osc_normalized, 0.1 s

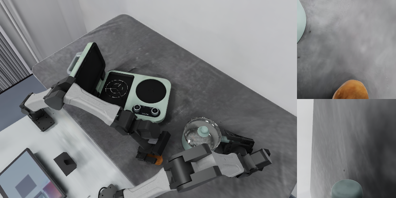R 503 -428 50, 75 46 -48, -42 -23 -88, 56. L 234 -246 27, 17 -60 -78, -96 -27 -1, 73. Camera -10 -447 918, 41 38 -83, 68 -73 0

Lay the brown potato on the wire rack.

[0.000, 0.000, 0.000, 0.000, 0.000, 0.000, -0.53, -0.001, 0.002, -0.003, -0.004, -0.002, 0.000, 0.08]
